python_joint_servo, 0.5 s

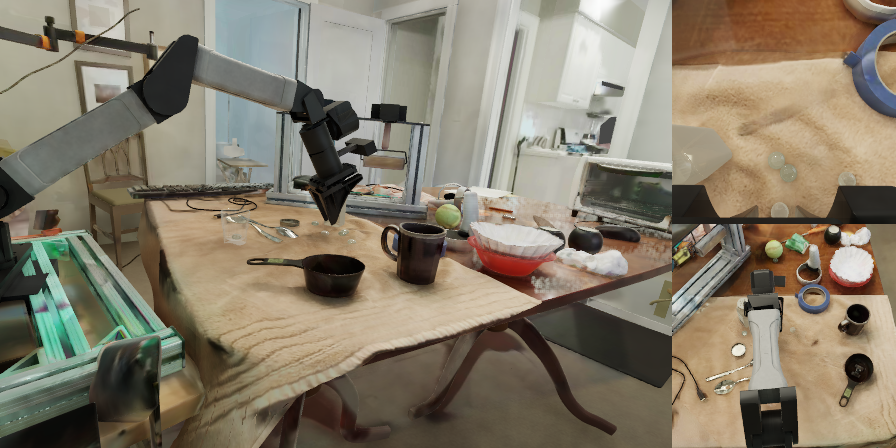R joints 6 145 135 -51 4 8, 561 58 42, 47 -1 -88, -4 -100 -1, 33. Camera 204 -655 232, 45 86 -25, 89 -45 8
arm.servo_j([0.112, 2.535, 2.350, -0.898, 0.068, 0.134])
arm.gripper.move(0.033)

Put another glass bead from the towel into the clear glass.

arm.servo_j([0.110, 2.556, 2.382, -0.946, 0.063, 0.134])
arm.gripper.move(0.032)
